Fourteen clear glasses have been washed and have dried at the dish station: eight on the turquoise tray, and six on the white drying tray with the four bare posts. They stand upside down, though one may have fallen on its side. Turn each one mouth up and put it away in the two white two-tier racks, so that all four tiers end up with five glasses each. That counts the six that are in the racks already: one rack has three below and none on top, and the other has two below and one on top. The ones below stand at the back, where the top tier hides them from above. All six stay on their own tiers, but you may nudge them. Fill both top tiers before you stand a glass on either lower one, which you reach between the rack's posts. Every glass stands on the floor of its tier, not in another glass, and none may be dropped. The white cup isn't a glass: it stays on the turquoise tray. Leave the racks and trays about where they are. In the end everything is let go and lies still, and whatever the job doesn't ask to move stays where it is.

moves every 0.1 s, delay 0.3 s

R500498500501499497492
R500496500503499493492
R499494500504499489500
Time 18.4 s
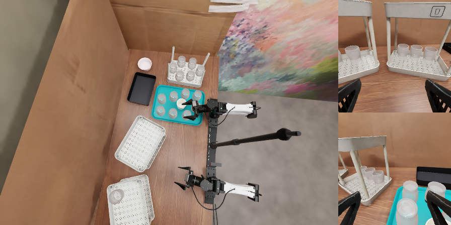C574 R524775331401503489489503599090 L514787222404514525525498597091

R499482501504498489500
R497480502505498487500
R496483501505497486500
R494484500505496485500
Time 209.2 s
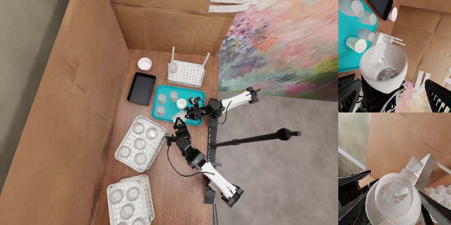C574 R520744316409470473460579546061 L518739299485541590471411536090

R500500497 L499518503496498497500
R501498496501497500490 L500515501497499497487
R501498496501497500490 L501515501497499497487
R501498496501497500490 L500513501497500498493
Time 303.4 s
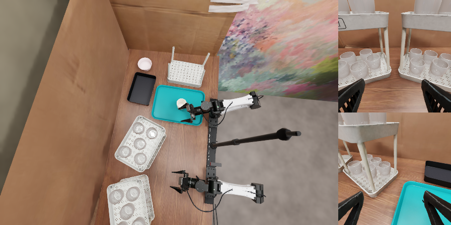C574 R518774323404522481480497598082 L506778216403521512512500599081

hold
hold
hold
hold
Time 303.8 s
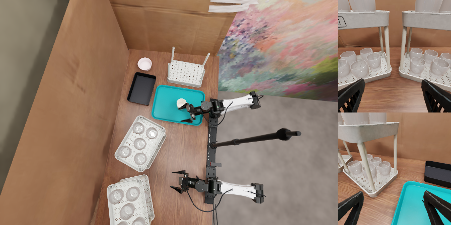C574 R518774323404522481480497598082 L507778216403521511511500599081

hold
hold
hold
hold
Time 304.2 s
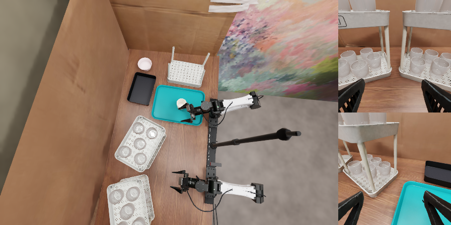C574 R518774323404522481480497598082 L507779216403521511511500599081

hold
hold
hold
hold
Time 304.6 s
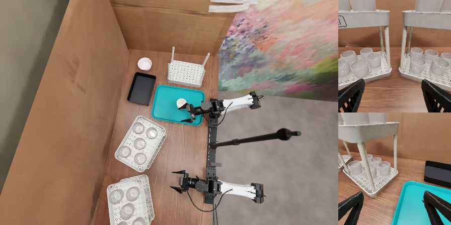C574 R518774323404522481480497598082 L507779216403521511511500599081

hold
hold
hold
hold
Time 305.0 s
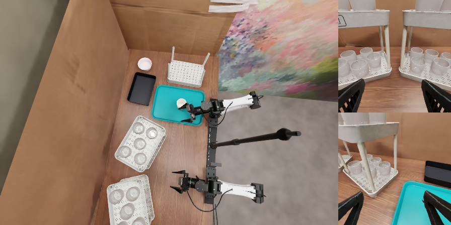C574 R518774323404522481480497598082 L507779216403521511511500599081

done
